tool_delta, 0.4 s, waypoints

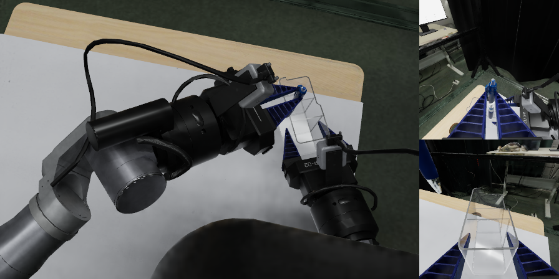R 174 867 307, -23 28 93, 97 1 23, 61. L 123 672 291, 85 29 44, 44 6 -90, 15. Camera 969, 0 95 31, 100 0 0

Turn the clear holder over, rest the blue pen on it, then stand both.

R463503507500498499489 L472497547502501500485
